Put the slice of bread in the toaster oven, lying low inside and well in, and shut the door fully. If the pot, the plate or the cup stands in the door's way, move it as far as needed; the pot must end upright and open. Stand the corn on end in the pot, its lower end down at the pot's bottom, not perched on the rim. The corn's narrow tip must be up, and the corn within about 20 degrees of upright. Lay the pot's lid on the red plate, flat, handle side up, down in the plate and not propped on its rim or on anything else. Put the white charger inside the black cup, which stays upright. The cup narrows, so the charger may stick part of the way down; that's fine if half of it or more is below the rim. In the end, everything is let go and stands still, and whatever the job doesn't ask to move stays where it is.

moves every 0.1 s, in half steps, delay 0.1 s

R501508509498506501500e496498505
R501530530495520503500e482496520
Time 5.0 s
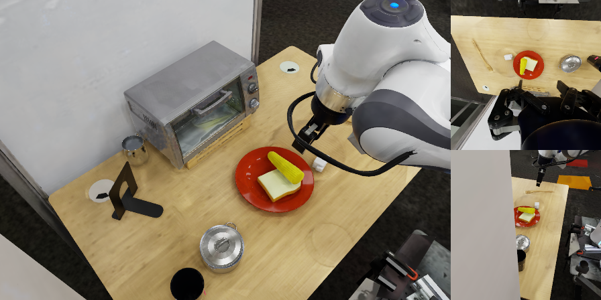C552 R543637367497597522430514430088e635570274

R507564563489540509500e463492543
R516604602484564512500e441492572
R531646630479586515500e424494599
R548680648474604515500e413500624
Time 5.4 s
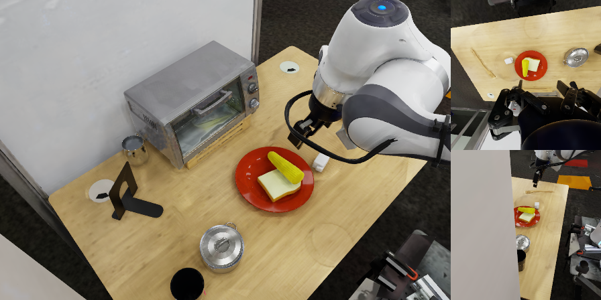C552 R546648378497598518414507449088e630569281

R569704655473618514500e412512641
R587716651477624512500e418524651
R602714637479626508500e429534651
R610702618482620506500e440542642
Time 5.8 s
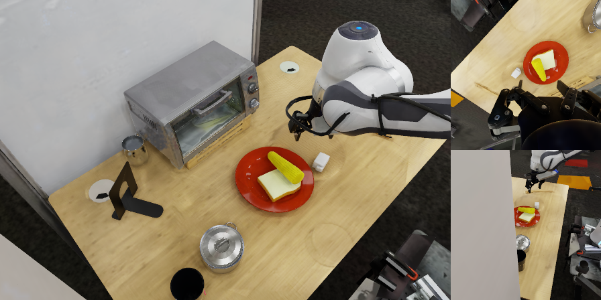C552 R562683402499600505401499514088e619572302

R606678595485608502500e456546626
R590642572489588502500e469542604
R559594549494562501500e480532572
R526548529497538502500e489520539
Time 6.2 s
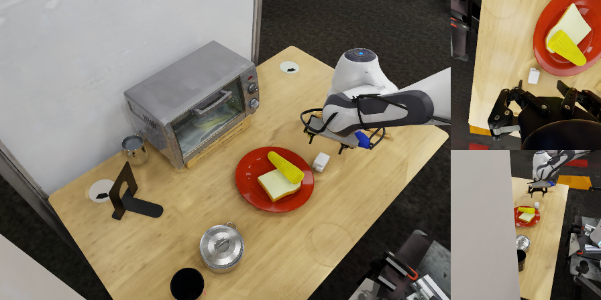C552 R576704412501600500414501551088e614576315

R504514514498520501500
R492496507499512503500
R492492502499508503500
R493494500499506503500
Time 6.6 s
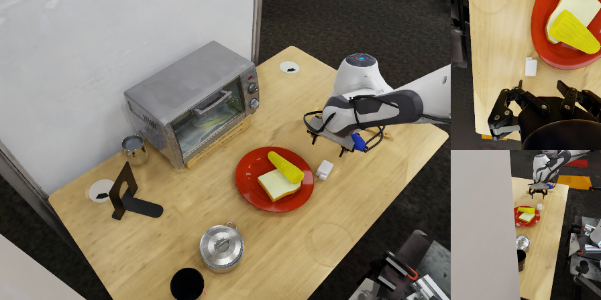C552 R577707414501600500418501557088e613578319

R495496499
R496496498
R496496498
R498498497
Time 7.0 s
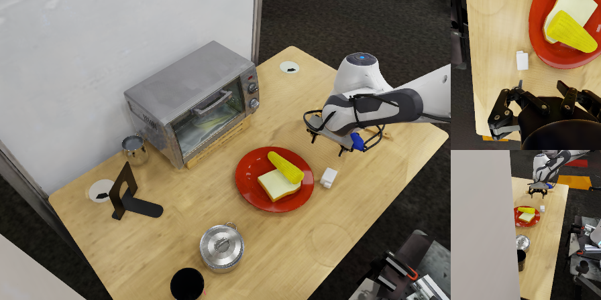C552 R577706414500600500419500558088e613578319

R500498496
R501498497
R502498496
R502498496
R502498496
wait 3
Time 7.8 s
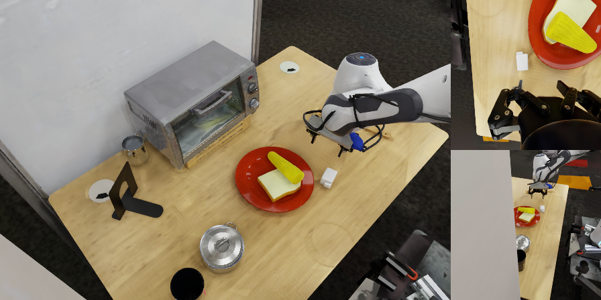C552 R577706413500600499419500558088e613578319

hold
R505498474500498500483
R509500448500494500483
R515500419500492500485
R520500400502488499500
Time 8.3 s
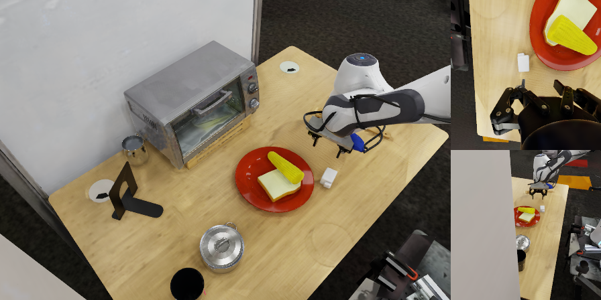C552 R577706409500600498418501558071e614577317

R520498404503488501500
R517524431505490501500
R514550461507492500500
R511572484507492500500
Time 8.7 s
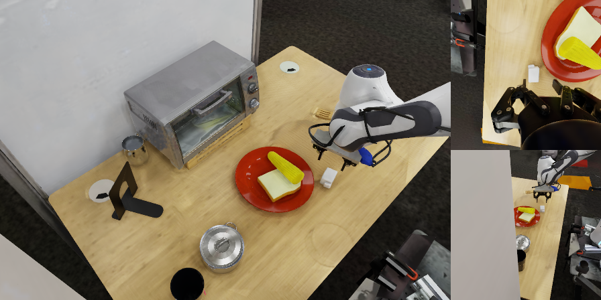C552 R579708398500600497417502556071e616575312

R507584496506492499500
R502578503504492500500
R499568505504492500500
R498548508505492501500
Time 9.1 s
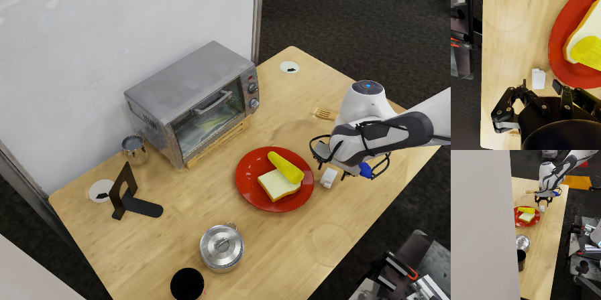C552 R580718396501600497417502556071e614576315

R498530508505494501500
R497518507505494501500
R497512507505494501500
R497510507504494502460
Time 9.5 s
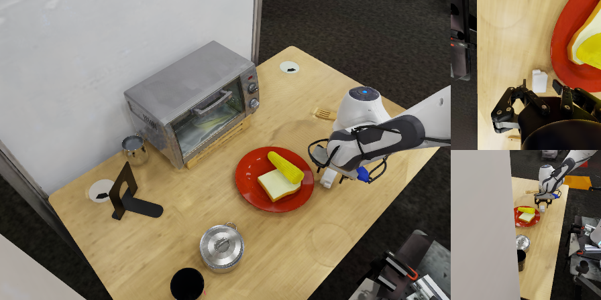C552 R580720397501600498417502555070e613577317

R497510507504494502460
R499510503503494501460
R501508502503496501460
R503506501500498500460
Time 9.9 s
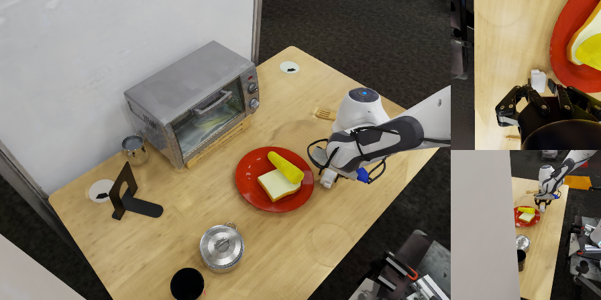C552 R579721397500600499416500554038e612577317

R503500501500500500460
R503468501500500500463
R503438501500500500463
R503392501500500500463
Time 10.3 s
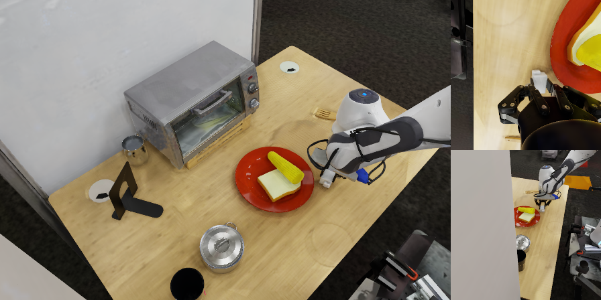C552 R579720398500600500416500553037e614576315

R503352498
R504324495
R508314493
R511316491
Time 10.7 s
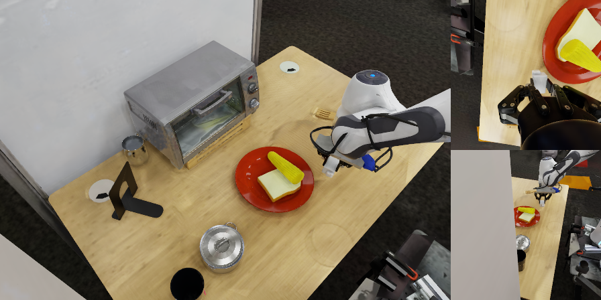C552 R578698398498600500415498553037e619572305

R511320491
R512372493
R510420494
R511464496497502495490
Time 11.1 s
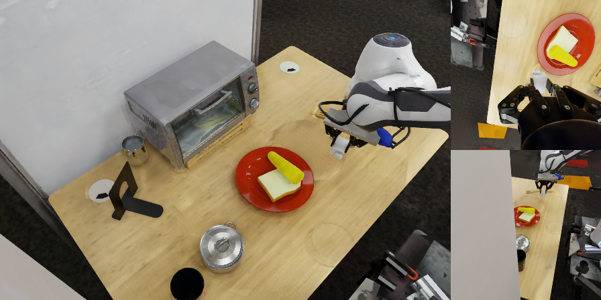C552 R578680398497600501415497552037e624570296

R511486496496502493490
R511490498497504495490
R507488500498504497490
R504490502
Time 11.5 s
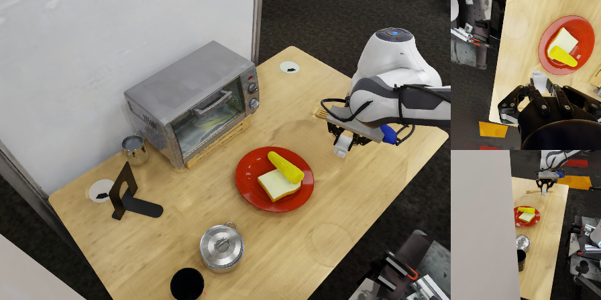C552 R579680397499600500415500552037e624570295

R502492503
R501496502
hold
hold
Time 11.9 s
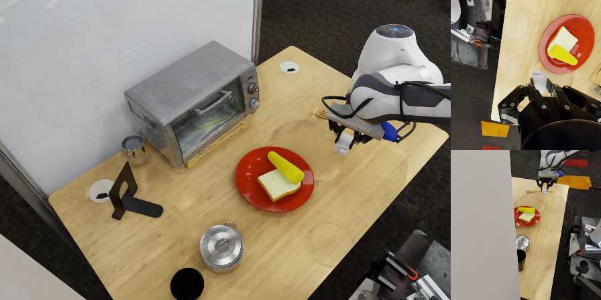C552 R580678398500600499416500554037e625570295

hold
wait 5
R479502496502498499490e495500503
R424500485501496497490e482504513
R341500464502490496490e461508525
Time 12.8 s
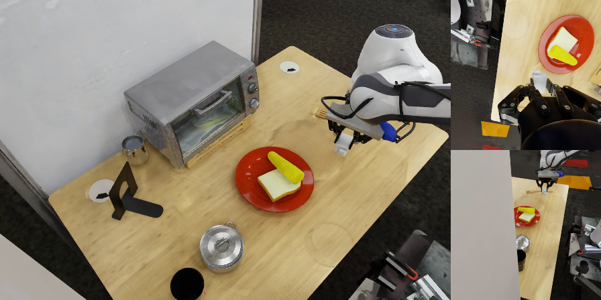C552 R578678397500600500415500553037e623570296

R252502427502484496490e435514536
R294504439502488496490e443512534
R254508399501486497490e425518538
R225512350501484497490e408526534
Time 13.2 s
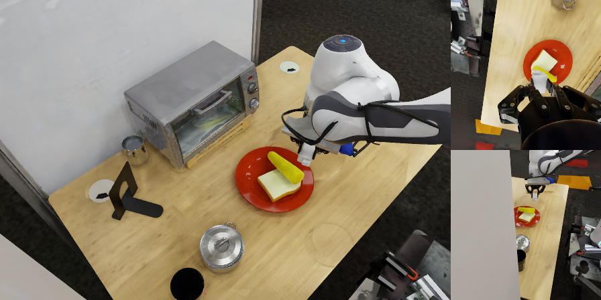C552 R544678385501600502412500547037e616571298

R284510379499488498490e423522527
R252514317499484498490e404530515
R339512377499490498490e429524510
R313514318497488499490e413530498
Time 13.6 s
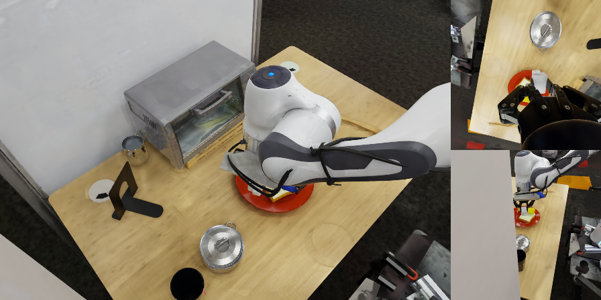C552 R506680355501600502408500538037e604574298

R307516266497486499490e406534486
R351512312497490499490e425530487
R361514285496488500490e422532479
R390514307496490500490e433530477
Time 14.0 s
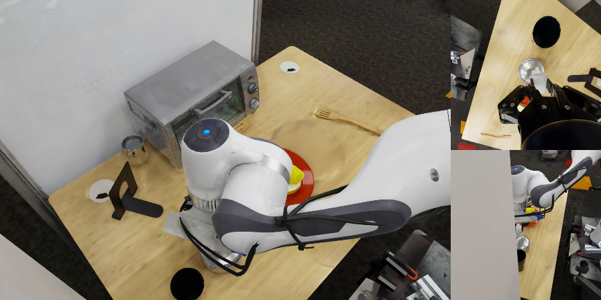C552 R485681325500600501405500533037e595577296

R416512347496494500490e445526482
R447508406e462520490
R473506462
R487502501
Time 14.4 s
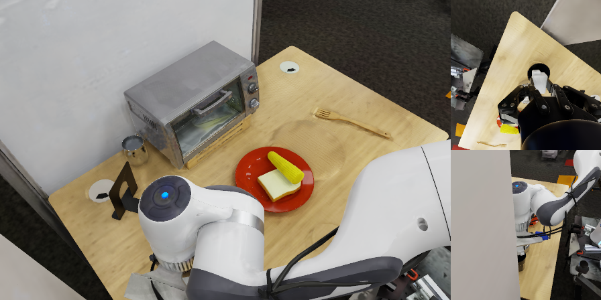C552 R475682305500600500404500530037e589580293

R494502510
R496502509
R496502505
R497502502
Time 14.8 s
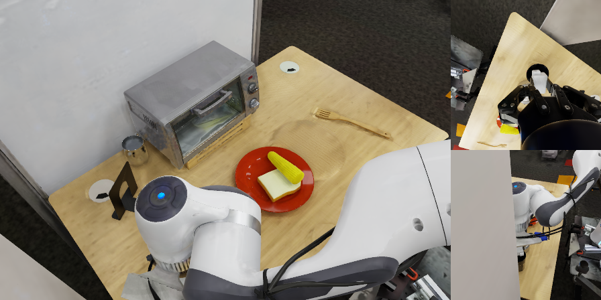C552 R475682306500600500405500530037e589580293

hold
hold
hold
hold
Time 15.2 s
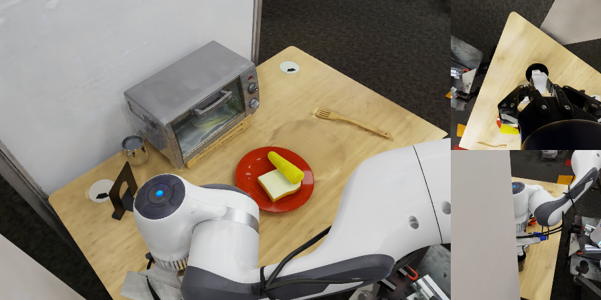C552 R474683306500600500405500531037e588581293

hold
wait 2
R499510498
R496520498
R495528496
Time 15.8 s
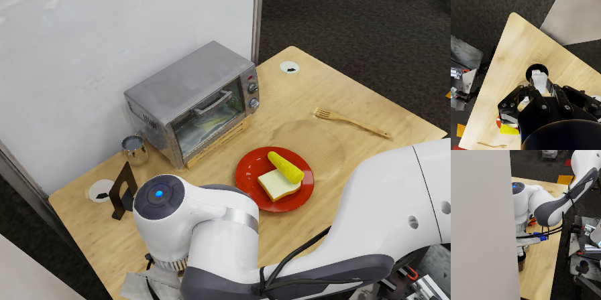C552 R475684306501600500405501530037e587581294

R493532497
R492532498
R490532499
R490532499
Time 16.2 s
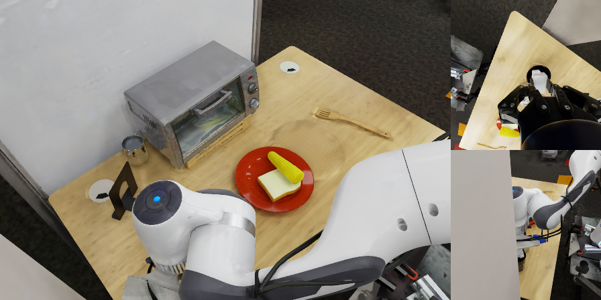C552 R475688305502600499405503530037e586582294

R491532501
R493530500
R494528501
R497524502
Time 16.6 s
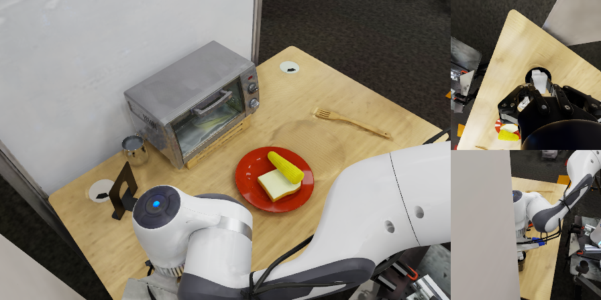C552 R474691305502600498405503530037e584583295

R498524501
R498524501
R501524502
R501518502
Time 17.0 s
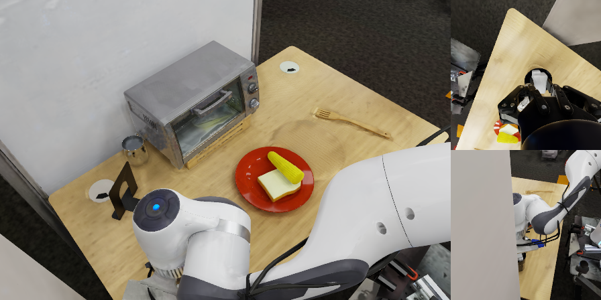C552 R473694305502600498405503530037e583584295

R501514502
R501508502
R501506502503500505490
R501506502503500505490
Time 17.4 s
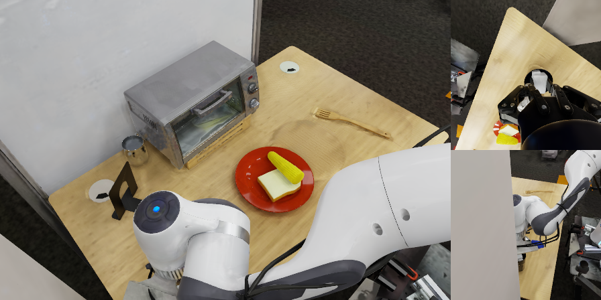C552 R473694305502600498405503530037e583584295

R501506502503500505490
R504506502
R505504501
R508504502
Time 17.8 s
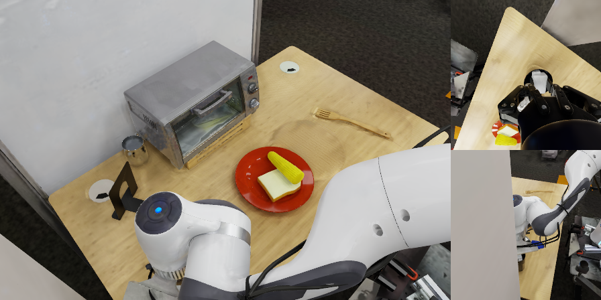C552 R473695305500600499405500530037e583584295

R507504500
R507504500
R505502501
R504502502
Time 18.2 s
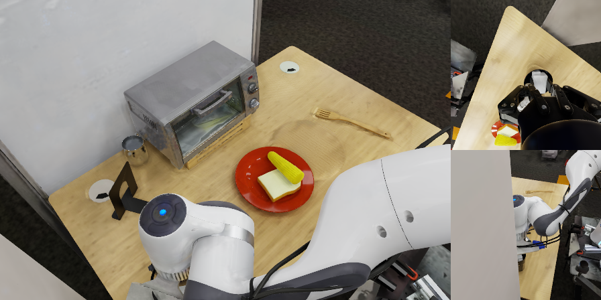C552 R473695305499600499404500529037e584584295

hold
hold
hold
hold
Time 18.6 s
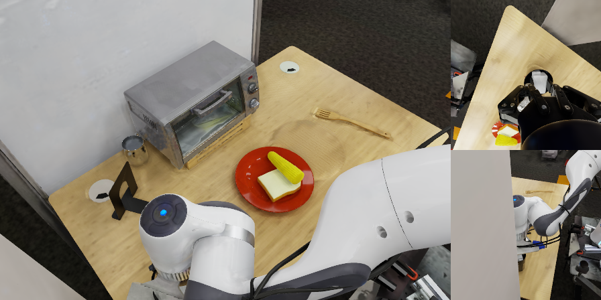C552 R473695305500600499405500530037e584583295

hold
hold
R502500499501500497514
R502498499501500497510
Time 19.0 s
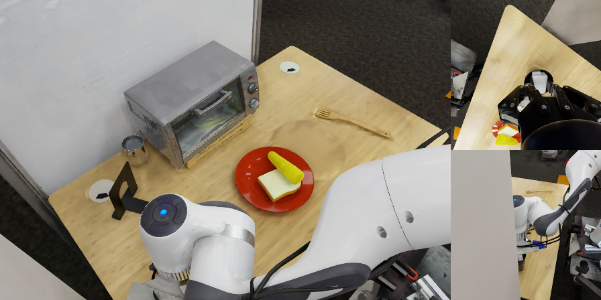C552 R474695306500600500405500530037e584583295

R502498499501500497510
R499498498500500500505
R495478496
R495462496
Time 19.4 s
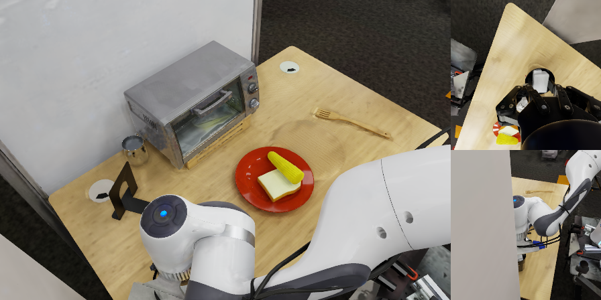C552 R474696306501600500405500530047e584583295

R495440496
R495420496
R493432497
R492452495
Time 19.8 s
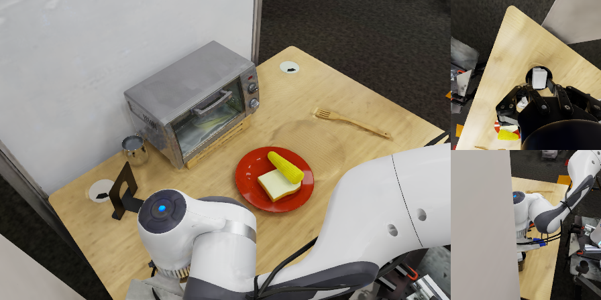C552 R474688306500600501405500530047e586582294

R493474492
R493488492
R493492492
R493492492
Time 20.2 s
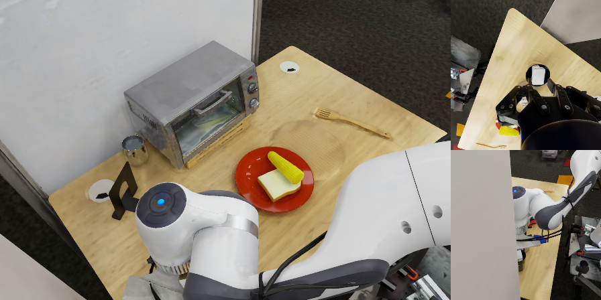C552 R474686306500600501405500530047e587581294

R491492493
R493492492
R493496492
R496500493
R498502497
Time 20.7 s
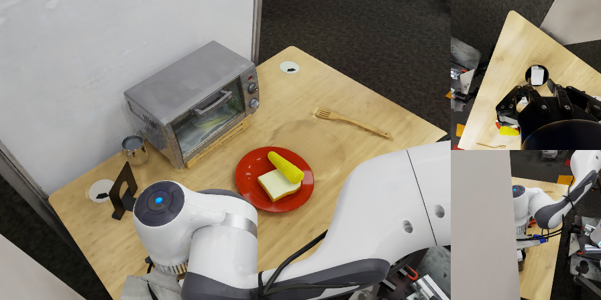C552 R474685306500600501405500530047e587581293

R498504501
R498504501
R499504503
R499502503
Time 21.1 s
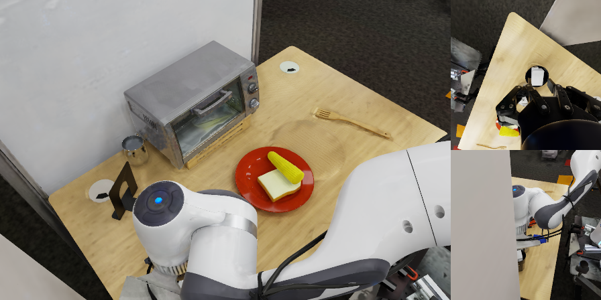C552 R474685305500600500405500531047e587581294

hold
hold
R506500518500508500500e502498503
R525502555500532500500e514492508
R556504602500564500500e530484512
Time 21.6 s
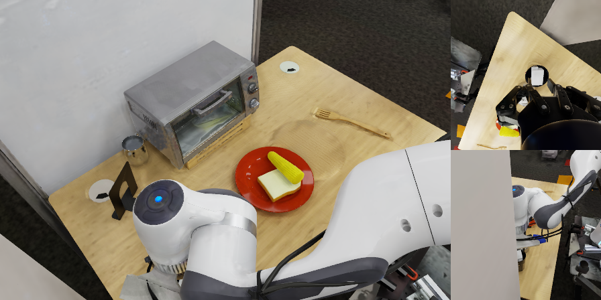C552 R474685307500600500406500534047e587581295

R588506643502592499500e550474514
R615506658502608499500e565466512
R620502640501606502500e573464505
R600496594502584503500e568466497
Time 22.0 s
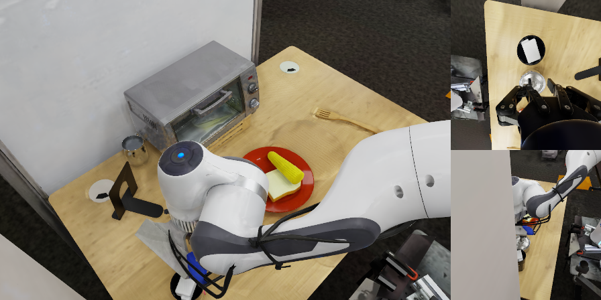C552 R487687333503600498435503576047e591579298

R568494544503552505500e554472489
R538494505503528505500
R521496488503514505500
R513498487503508505500
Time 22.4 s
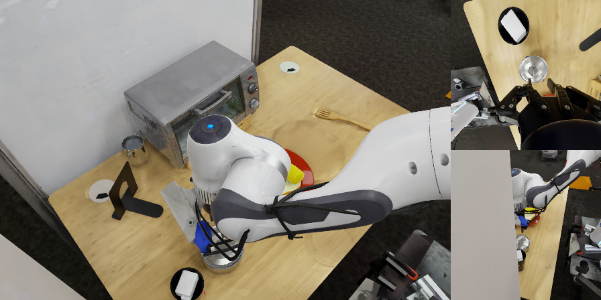C552 R492687337503600498447503585047e595578298

R510498489503506505500
R509498492504506507500
R512496493503504505500
R511496496
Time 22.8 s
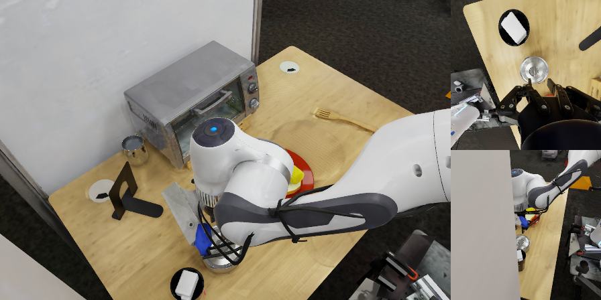C552 R493687336500600499449501586047e596577297

R509498499
hold
hold
R497502502
